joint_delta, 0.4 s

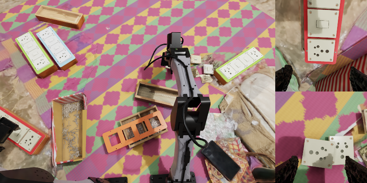R joints -4 139 124 -47 13 9, 577 -225 68, 42 -26 -87, -31 -94 14, 69. L joints 57 113 110 -78 1 -2, 221 490 162, 8 11 -99, 86 -52 1, 84. Camera 145 -1 764, 36 -3 -93, -7 -100 0

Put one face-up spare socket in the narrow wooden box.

R504491410616531572510 L500500500500500500501
